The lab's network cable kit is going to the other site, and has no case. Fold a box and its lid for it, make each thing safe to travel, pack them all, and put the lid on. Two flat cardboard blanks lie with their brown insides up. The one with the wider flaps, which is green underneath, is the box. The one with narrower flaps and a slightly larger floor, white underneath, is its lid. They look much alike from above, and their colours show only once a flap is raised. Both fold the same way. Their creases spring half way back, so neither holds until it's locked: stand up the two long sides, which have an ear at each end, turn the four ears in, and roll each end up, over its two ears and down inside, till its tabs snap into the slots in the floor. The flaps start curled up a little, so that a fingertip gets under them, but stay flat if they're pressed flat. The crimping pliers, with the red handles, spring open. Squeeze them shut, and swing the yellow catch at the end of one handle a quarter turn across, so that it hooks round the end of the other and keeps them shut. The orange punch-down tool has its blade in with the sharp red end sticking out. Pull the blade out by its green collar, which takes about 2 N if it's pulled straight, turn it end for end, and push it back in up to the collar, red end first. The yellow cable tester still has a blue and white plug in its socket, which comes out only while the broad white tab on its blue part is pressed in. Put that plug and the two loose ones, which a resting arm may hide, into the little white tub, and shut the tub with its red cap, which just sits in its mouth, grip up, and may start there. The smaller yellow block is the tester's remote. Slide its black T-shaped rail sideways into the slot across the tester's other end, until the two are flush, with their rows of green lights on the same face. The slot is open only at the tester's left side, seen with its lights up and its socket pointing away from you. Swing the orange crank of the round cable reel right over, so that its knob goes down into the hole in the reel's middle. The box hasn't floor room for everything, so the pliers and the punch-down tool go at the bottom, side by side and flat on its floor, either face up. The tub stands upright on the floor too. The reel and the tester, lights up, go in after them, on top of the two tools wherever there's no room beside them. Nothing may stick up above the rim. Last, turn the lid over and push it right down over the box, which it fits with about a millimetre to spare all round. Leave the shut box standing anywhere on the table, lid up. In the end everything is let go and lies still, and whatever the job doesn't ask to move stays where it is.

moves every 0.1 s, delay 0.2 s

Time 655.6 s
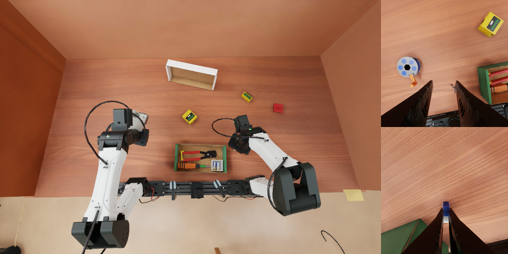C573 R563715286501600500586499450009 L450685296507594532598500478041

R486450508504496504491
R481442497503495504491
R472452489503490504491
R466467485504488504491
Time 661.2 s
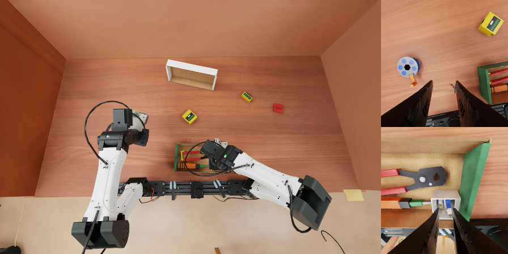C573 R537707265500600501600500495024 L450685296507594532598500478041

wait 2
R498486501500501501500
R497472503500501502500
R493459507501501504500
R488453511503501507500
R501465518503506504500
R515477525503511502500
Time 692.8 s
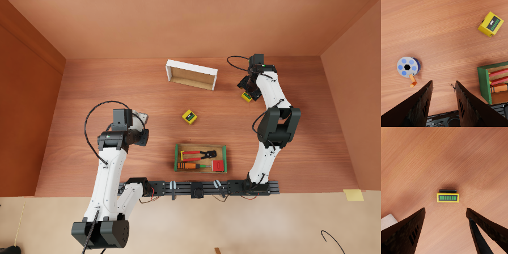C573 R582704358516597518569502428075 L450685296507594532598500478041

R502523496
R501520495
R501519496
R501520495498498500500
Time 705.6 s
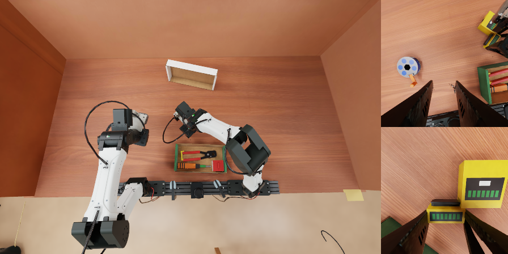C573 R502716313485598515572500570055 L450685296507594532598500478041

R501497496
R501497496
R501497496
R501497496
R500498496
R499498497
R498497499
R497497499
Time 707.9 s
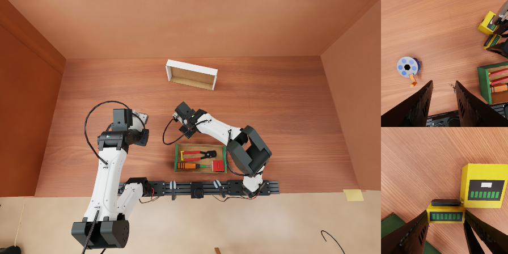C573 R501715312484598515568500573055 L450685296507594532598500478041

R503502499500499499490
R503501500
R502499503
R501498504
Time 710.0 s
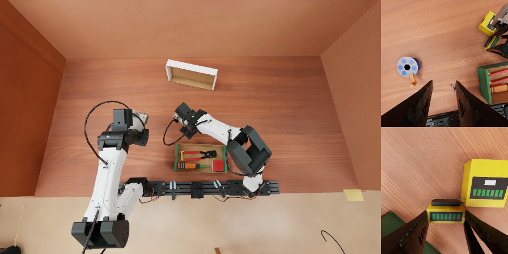C573 R502715312485598515567499574055 L450685296507594532598500478041

R501504507499505499490
R502508500498502498490
R504511495497501498490
R504512492497500497490
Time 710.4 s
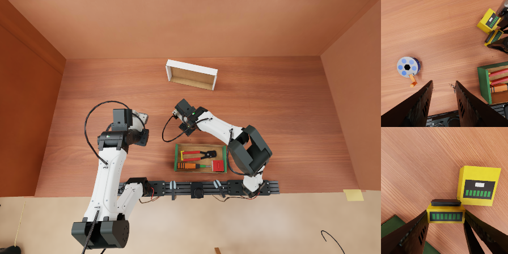C573 R501712315483597517569500572055 L450685296507594532598500478041

R504512490497499497490
R505512491497499497490
R505510493498500498490
R504509495
R503508495
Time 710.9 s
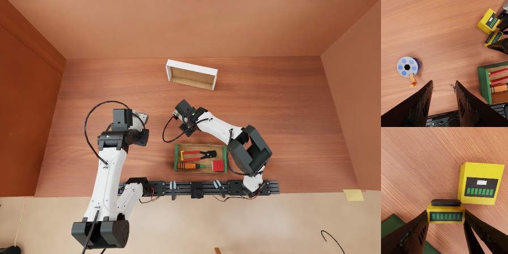C573 R501713314484597516569500572055 L450685296507594532598500478041

R501506497
R501506497
R502506497
R501506497
R501506497
R501506497
R501506497
R501506497
R502506497
R501505497
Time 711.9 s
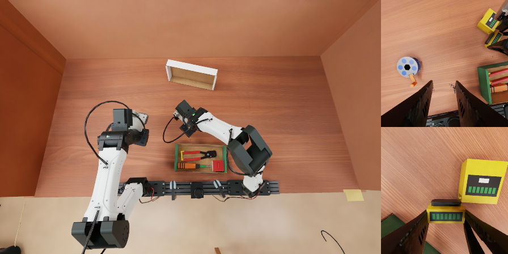C573 R502714314484597516569500572055 L450685296507594532598500478041

R501504498
R500503498
R500503498
R500503498
R500503498
R500503498
R500503498
R500503498
R500503499
R500503499
R500502500
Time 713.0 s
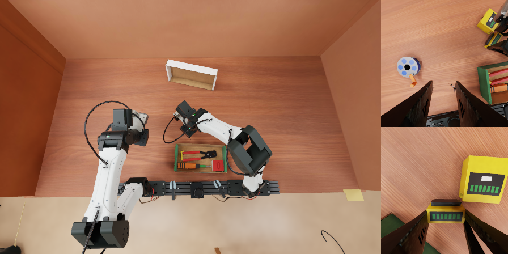C573 R502715313484598516569500572055 L450685296507594532598500478041

R501502500
R501502500
R501502500
R501502500
R501502500
R501502500
R500502500
R500502500
R500505500499504499490
R500507500499508500490
R500504500500506500490
R500498500501503500490
R500497500
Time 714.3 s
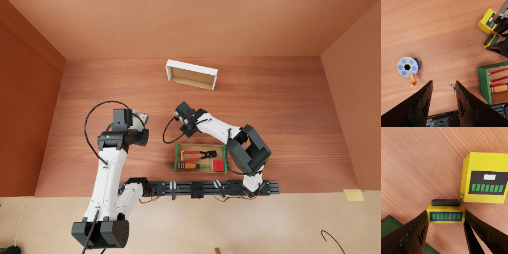C573 R502716313485598515572500570056 L450685296507594532598500478041

R500497500
R500497500
R500498500
R500497500
R500497500
R500498500
R500497500
R500497500
R500497500
R500497500
R500497500
R500497500
R498497502
R495497504500500501490
R493497505
R490496507
R492497507
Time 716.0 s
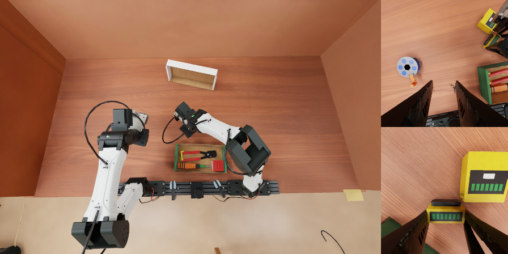C573 R502716313486598516573499568055 L450685296507594532598500478041

R495500505
R497501503
R497502503
R497502503
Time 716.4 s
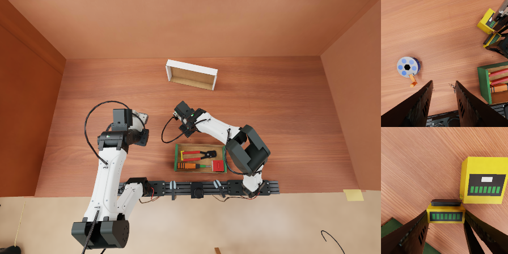C573 R501715313486598516573499568055 L450685296507594532598500478041

R497502503
R497501503
R497502503
R498502503
R497501503
R498502503
R497502503
R498501503
R498501503
R497502503
R496502505
R494502506499499501490
R495501505
R496498504500500501490
R498498503
R498498503
R497498503
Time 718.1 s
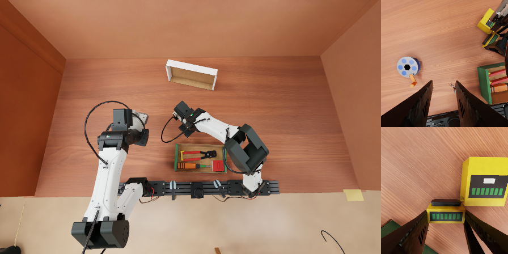C573 R501716314486598516573499568055 L450685296507594532598500478041

R497498503
R497498503
R497498503
R497497503
R497497503
R498499502
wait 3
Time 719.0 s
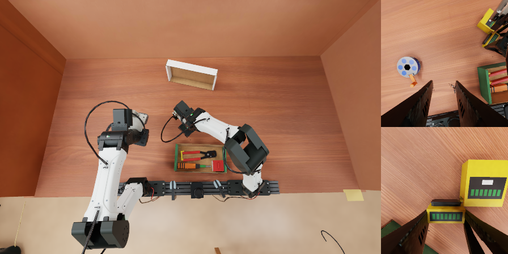C573 R500716314485598516573500568055 L450685296507594532598500478041

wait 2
R498500504501500500490
R496501506
R497501505
R500501500
R503500496
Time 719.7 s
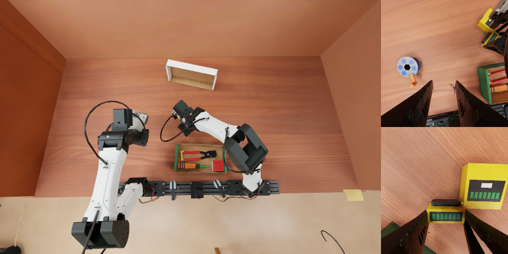C573 R499716315485597517573500568055 L450685296507594532598500478041

R503500496
R503500496
R503500496
R503500496
R503500497
R502499498
R502499498
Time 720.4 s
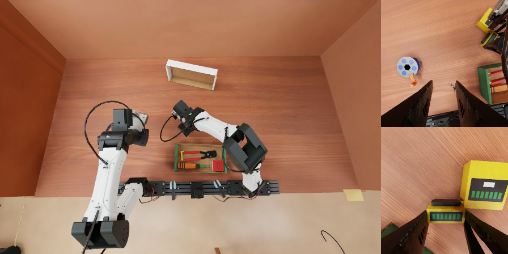C573 R500716315485598516573500568055 L450685296507594532598500478041

R502499498
R502499497
R501499498
hold
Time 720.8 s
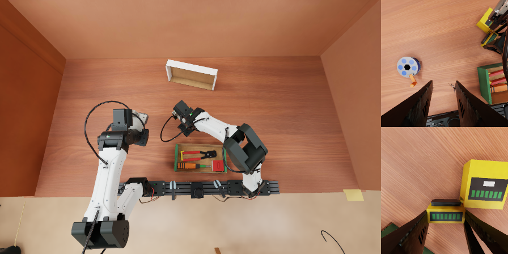C573 R500716315485597517573500568055 L450685296507594532598500478041

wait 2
R498498499500502500490
R495496498501504500490
R492495498501506500490
R493495499501506500490
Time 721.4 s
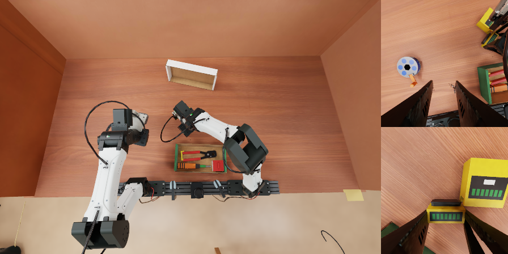C573 R500716314485598517573499568055 L450685296507594532598500478041

R496496501500504500490
R498498502
R498498502
R498498502
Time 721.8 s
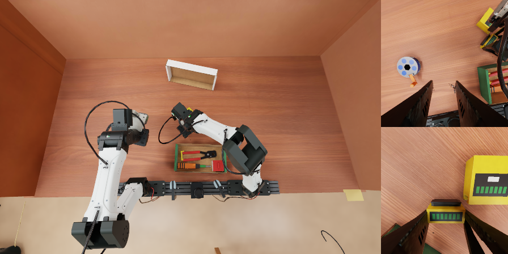C573 R499716313487598518576499564055 L450685296507594532598500478041

R498498502
R498498502
R498498502
R498498502
R497498502
R497498502
R497498503
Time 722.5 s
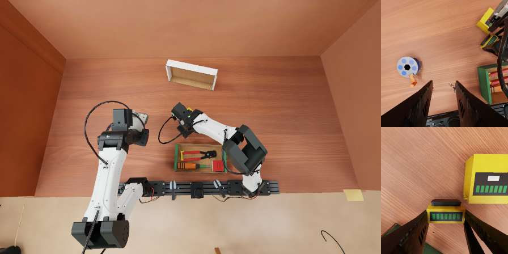C573 R499716313487598517577499564055 L450685296507594532598500478041

R497498503
R497498503
R497499503
R497499502
R497499502
R496500505
R494501507499500501490
R494501507
R497504504499500500490
R501506500
